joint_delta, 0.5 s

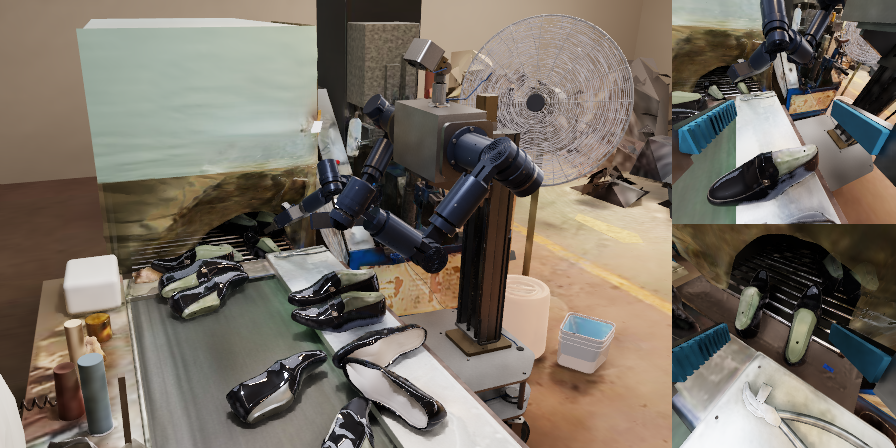R joints 132 -114 -111 -68 -59 102 67, 464 -276 96, 45 -67 -59, -83 -56 1, 92. L joints -130 -91 93 -87 -84 115 54, 391 177 266, -32 -88 -34, -95 32 7, 92. Camera 948 1678 836, -32 -88 -34, -94 34 0

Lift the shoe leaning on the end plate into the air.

R533508560593577273350499
